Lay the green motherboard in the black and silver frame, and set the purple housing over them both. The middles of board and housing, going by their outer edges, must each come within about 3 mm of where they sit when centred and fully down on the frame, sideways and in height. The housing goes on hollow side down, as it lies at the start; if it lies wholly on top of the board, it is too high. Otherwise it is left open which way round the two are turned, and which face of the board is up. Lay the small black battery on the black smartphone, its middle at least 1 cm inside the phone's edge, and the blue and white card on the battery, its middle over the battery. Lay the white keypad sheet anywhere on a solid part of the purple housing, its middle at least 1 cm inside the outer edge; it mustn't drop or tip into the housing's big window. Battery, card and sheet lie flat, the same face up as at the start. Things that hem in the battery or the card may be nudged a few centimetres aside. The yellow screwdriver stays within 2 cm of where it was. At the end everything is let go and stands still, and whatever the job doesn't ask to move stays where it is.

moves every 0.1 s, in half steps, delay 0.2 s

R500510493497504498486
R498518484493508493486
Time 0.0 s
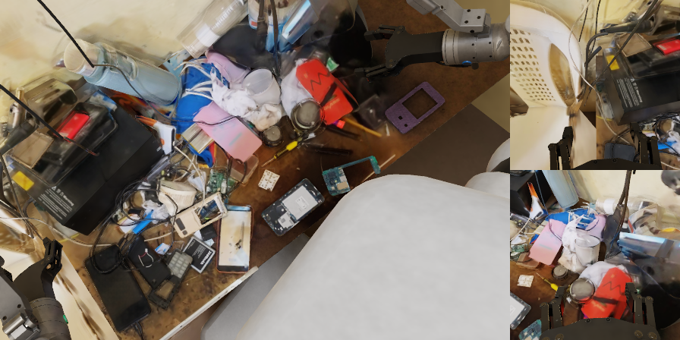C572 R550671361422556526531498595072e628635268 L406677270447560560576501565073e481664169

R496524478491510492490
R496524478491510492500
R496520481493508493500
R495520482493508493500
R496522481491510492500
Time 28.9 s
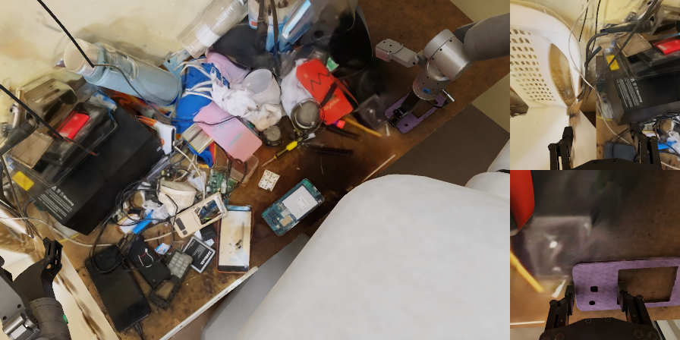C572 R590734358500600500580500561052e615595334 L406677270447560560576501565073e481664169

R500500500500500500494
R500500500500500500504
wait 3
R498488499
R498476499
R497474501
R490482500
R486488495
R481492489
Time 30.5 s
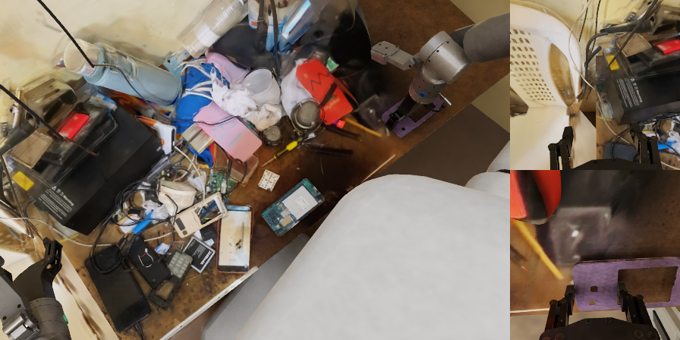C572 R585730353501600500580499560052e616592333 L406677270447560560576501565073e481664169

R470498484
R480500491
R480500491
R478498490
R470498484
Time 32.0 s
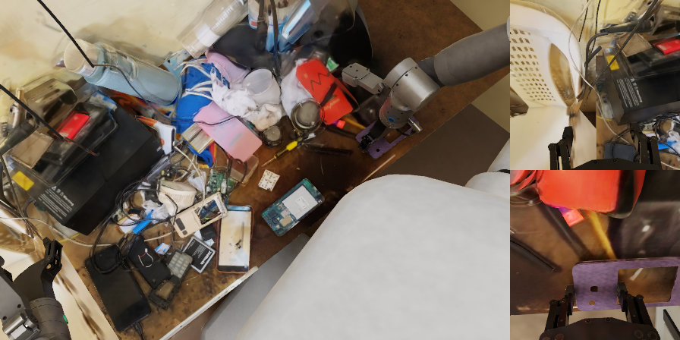C572 R569730340501600500580499560052e614597335 L406677270447560560576501565073e481664169

R471498483
R471498483
R471498485499498502500
R471498485
R470498484
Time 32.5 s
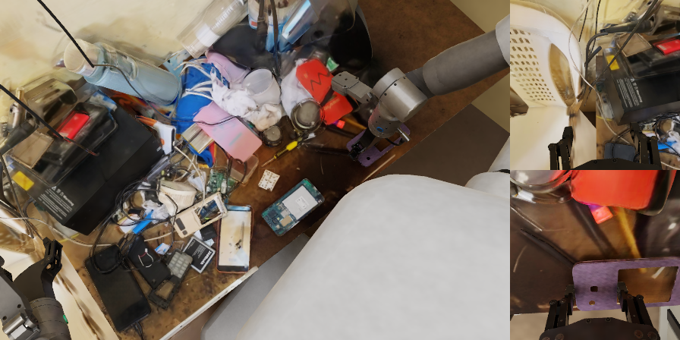C572 R563730335501600500580500560052e612599336 L406677270447560560576501565073e481664169

R471498483
R470498484
R471498485
R470498484
R471498483
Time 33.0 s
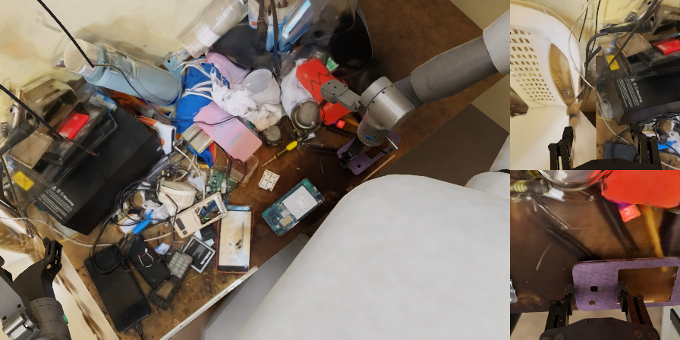C572 R557730331501600499579500561052e610603337 L406677270447560560576501565073e481664169

R471498483
R471498483e497524498
R470498484e497526498
R476500479
R476500479
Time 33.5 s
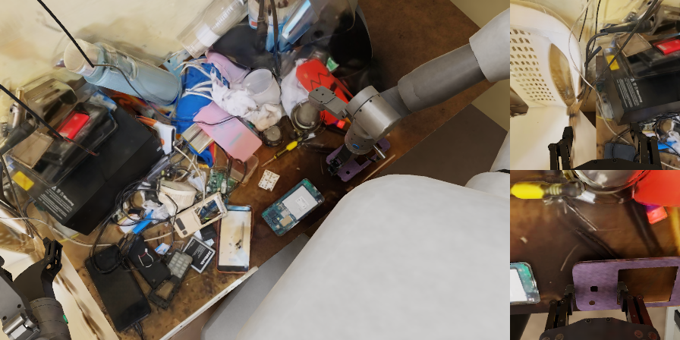C572 R551730327500600500579500561052e608607338 L406677270447560560576501565073e481664169

R474500482
R471500483
R471498483
R470498484
R472498484
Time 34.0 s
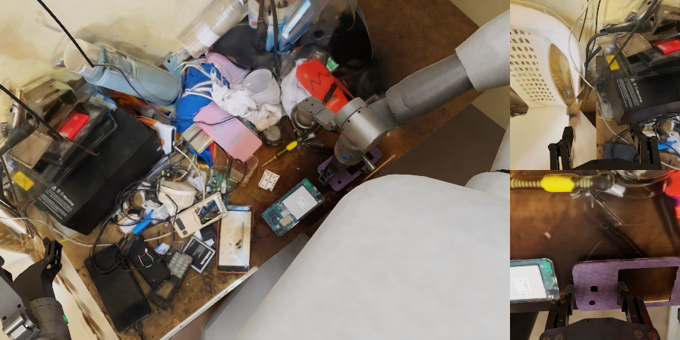C572 R546730321501600499579500561052e606613338 L406677270447560560576501565073e481664169

R470498484
R471498483
R470498484502498501500
R472498484
R471496483
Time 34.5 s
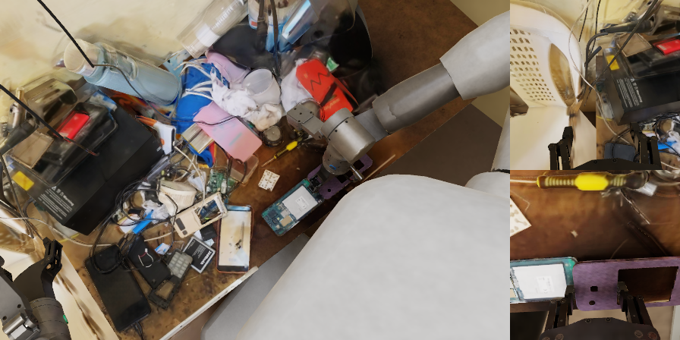C572 R540730317501600499579500561052e602618338 L406677270447560560576501565073e481664169

R471498483
R470498484
R471498483
R471498485
R471498485
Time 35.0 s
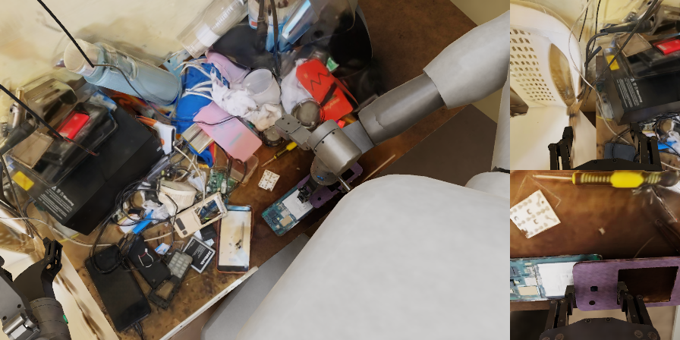C572 R534730312501600500579500562052e598623338 L406677270447560560576501565073e481664169

R471498485
R471498485
R471500485
R473500486
R472498484
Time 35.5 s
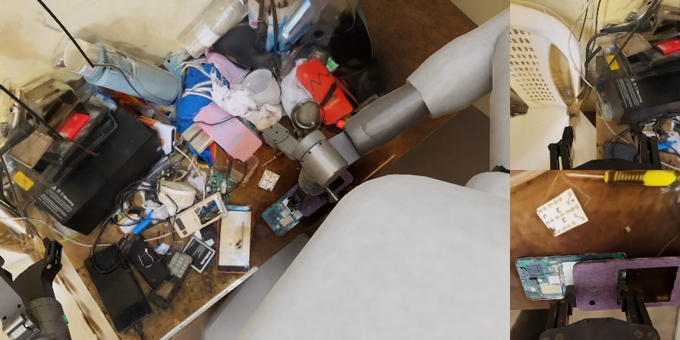C572 R528730307501600500579500562052e593628338 L406677270447560560576501565073e481664169

R474498485
R475498488
R478500490
R478500490
R480500491
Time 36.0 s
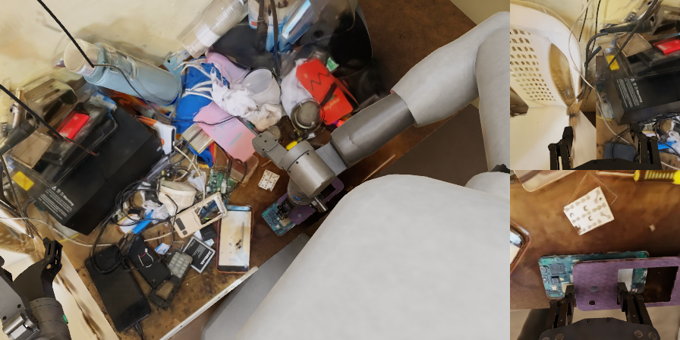C572 R523730303501600500579500562053e588632337 L406677270447560560576501565073e481664169

R483498493e476500508
R485498494e476496510
R483500496
R486500495
R489500495
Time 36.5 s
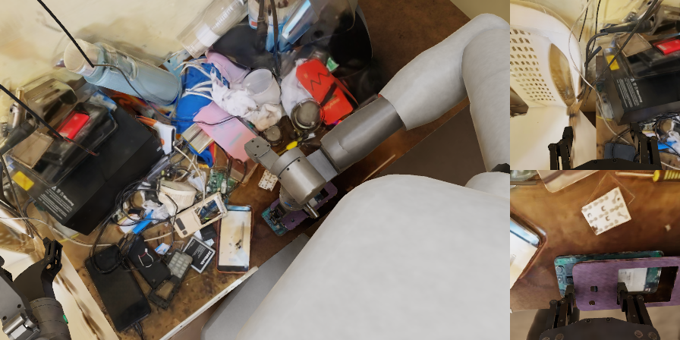C572 R519730300501600500579500562052e584634338 L406677270447560560576501565073e481664169

R491500496
R491500496
R492500497e482492509
R491500496e479490510
R488498499
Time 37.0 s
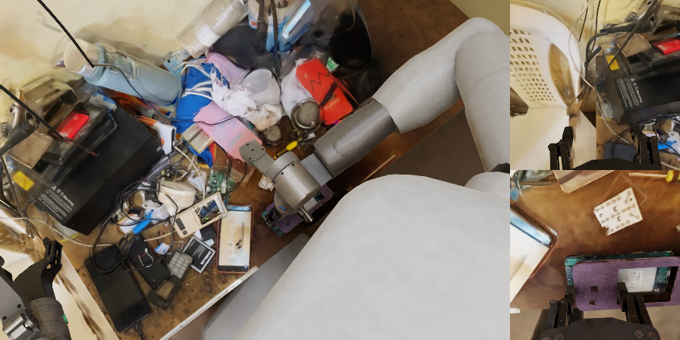C572 R517730298501600500579500562052e581635337 L406677270447560560576501565073e481664169

R488500497
R491500499
R494502498
R496504499
R494506498e484494506
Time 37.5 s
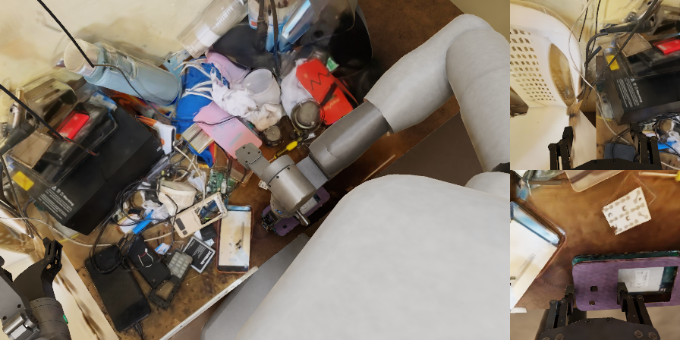C572 R515730297500600500579500562052e578635338 L406677270447560560576501565073e481664169

R494508498e483492508
R493504503
R496500502
hold
hold
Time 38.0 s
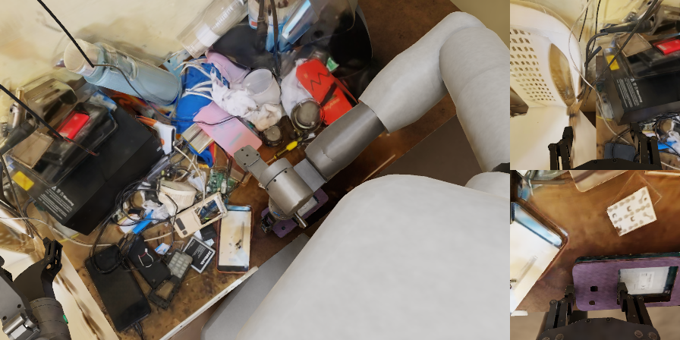C572 R514731296501600500579500562052e575634339 L406677270447560560576501565073e481664169

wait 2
R496504502
R496508502500498500500
R497508501
R498508499
R499510502
R500510500
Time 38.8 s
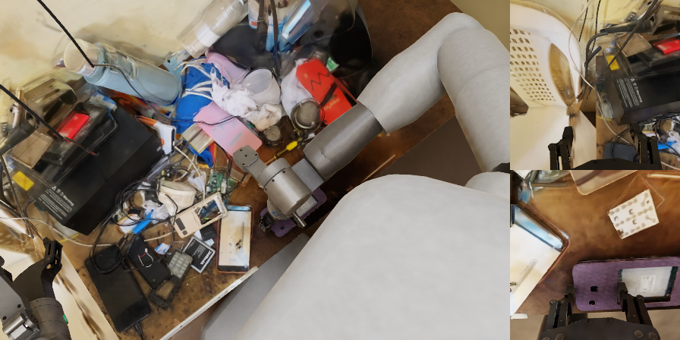C572 R513732297501600500578500562052e574635339 L406677270447560560576501565073e481664169

R503506499
Re494494505
Re494494505
hold
hold
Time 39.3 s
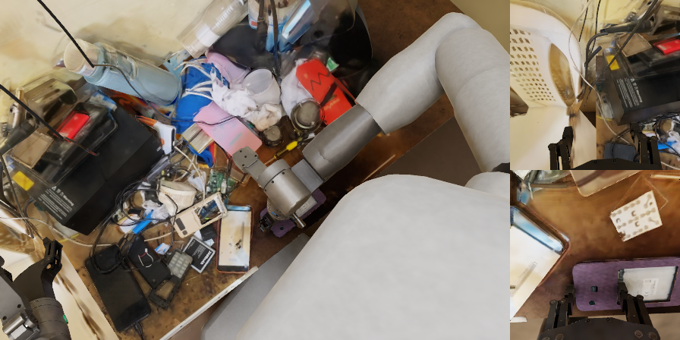C572 R513734297500600500578500562053e574635339 L406677270447560560576501565073e481664169

hold
R500500500500500500514
R500500500500500500510
R500500500500500500507
hold
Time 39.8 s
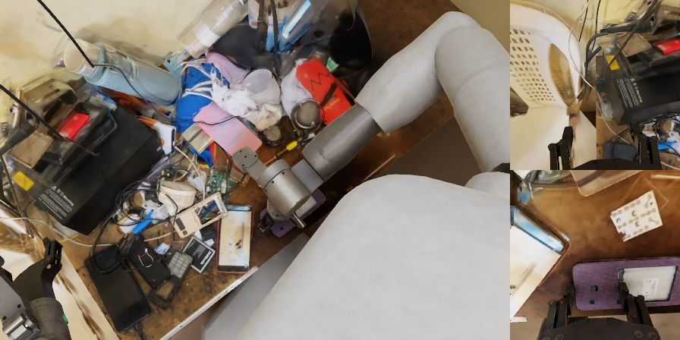C572 R513734297500600500578500562058e573634339 L406677270447560560576501565073e481664169

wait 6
R499488502
R501476503
R499478504
R496486509500496500490
R495490514500492500490
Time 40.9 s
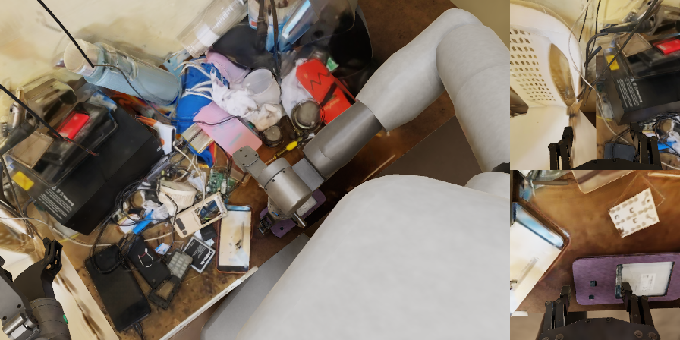C572 R514732296501600499578500562062e574633339 L406677270447560560576501565073e481664169

R495492525500490500494
R493496532502486501500
R491498535502486501500
R492500533502486501500
R496500527500488500500
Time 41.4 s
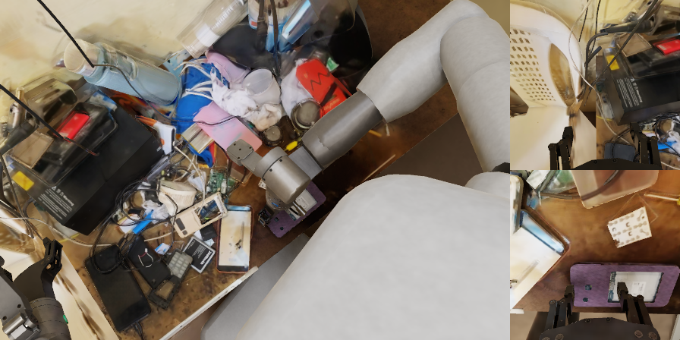C572 R512729301500600499572500569053e574630341 L406677270447560560576501565073e481664169

R496500527500488500500
R495500528502488501500
R496500531503488499500
R498500528501488498500
R495500525500490500500
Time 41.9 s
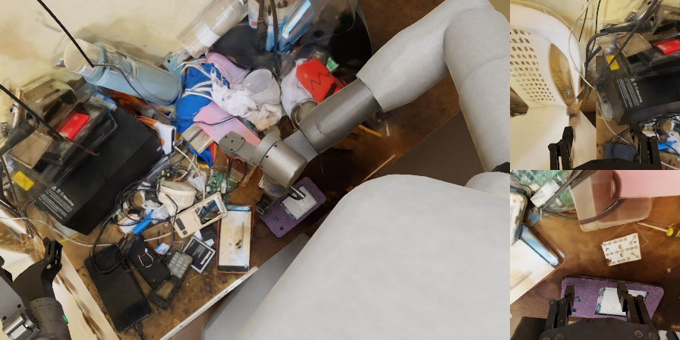C572 R511729307500600499564501577053e575628343 L406677270447560560576501565073e481664169

R497500522502490501500
R499500519502492501500
R499500516500494500500
R498500518501494498500
R498500518503494499500
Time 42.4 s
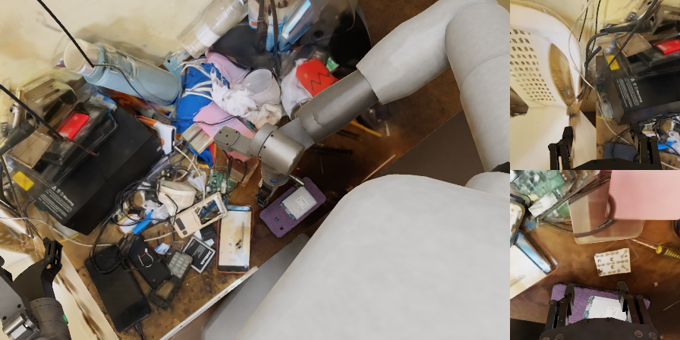C572 R510729312500600499557501582053e575626344 L406677270447560560576501565073e481664169

R498500513502494501500
R499500512500494500500
R500500514500494500500
R498500513
R499500512501496498500
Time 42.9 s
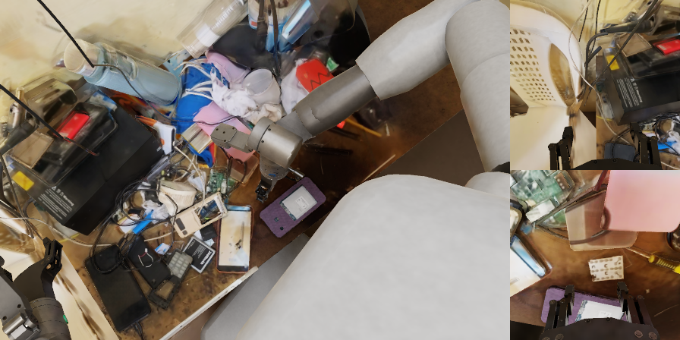C572 R510729315500600499552501585053e574625344 L406677270447560560576501565073e481664169

R499500512501494498500
R499500512502494501500
R498500511502494501500
R500500510
R499500512500496500500
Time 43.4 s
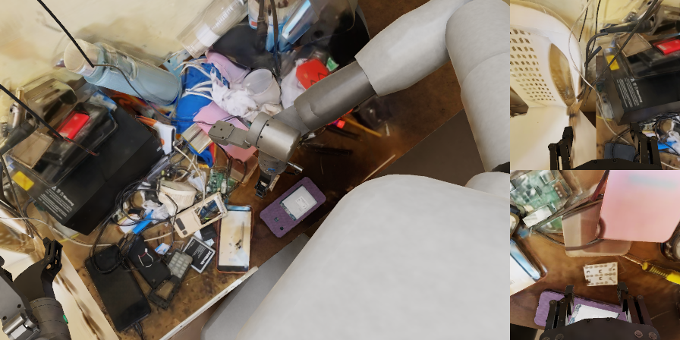C572 R509729317500600500549500587053e574624344 L406677270447560560576501565073e481664169

R499500512500494500500
R499500512
R500500507
hold
hold
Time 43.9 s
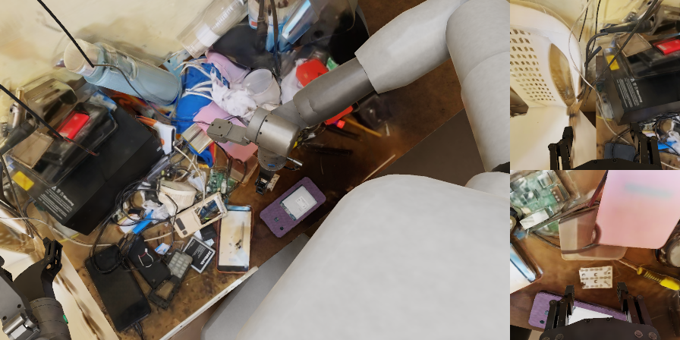C572 R509729319500600500546500589053e574623345 L406677270447560560576501565073e481664169

hold
R502504501
R502508501
R500512500
R501512498
R501510496
R501510498
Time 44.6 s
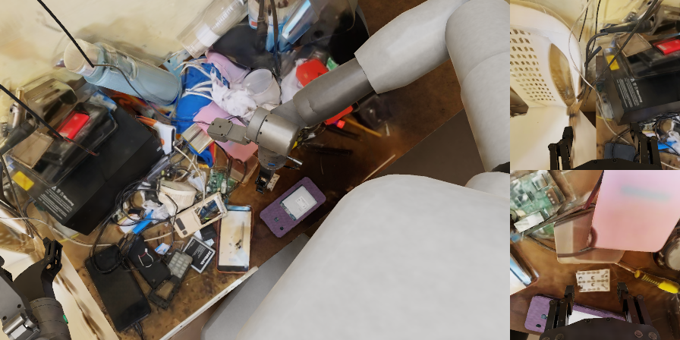C572 R509731320500600500546500589053e574624345 L406677270447560560576501565073e481664169

R499510497
R501512498
R501508496
R501508498
R499508497
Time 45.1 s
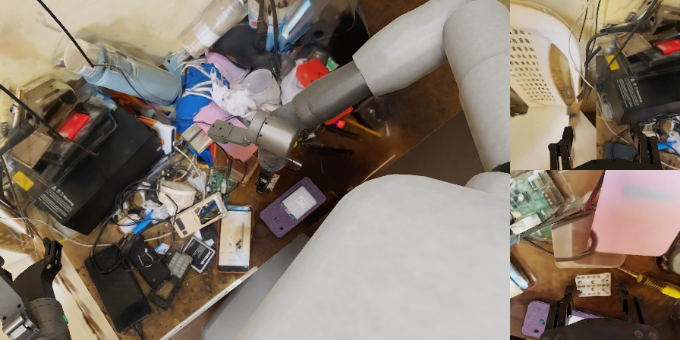C572 R509733320500600500546500589053e573625344 L406677270447560560576501565073e481664169

R499510497
R501510496
R499508497
R499504497
hold
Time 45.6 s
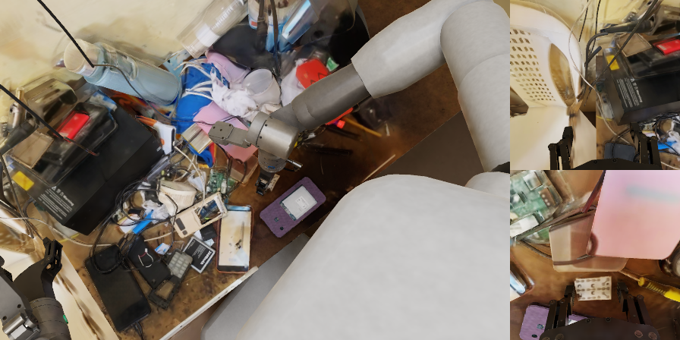C572 R509735320500600500546500589053e573625344 L406677270447560560576501565073e481664169

hold
R499502497500498500482
R499502497500498500482
R503502499500500500489
R503502499500500500493
